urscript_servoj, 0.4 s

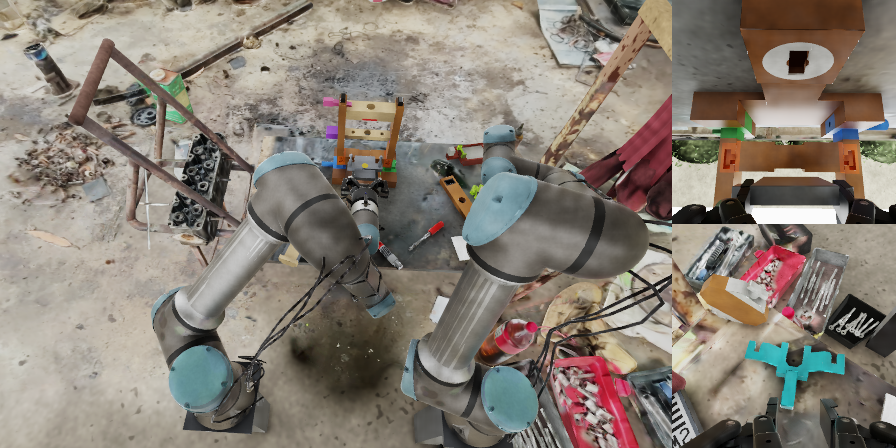R joints 72 -70 105 -109 -112 -50, 479 -426 71, -37 -28 -89, -58 81 -1, 38. L joints 34 -44 115 -224 -38 -22, 637 -20 104, 96 -1 -28, 1 100 -1, 67. Camera -135 47 1015, 54 1 -84, 6 -100 2
servoj([1.2579, -1.2145, 1.8299, -1.8968, -1.9611, -0.8665]) # right
rq_move(146) # right
servoj([0.5937, -0.7683, 2.0016, -3.9021, -0.6638, -0.3880]) # left
rq_move(59) # left

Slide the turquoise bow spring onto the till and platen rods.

servoj([1.2540, -1.2137, 1.8324, -1.9000, -1.9626, -0.8706]) # right
rq_move(147) # right
servoj([0.6017, -0.7648, 1.9872, -3.8956, -0.6704, -0.3799]) # left
rq_move(176) # left
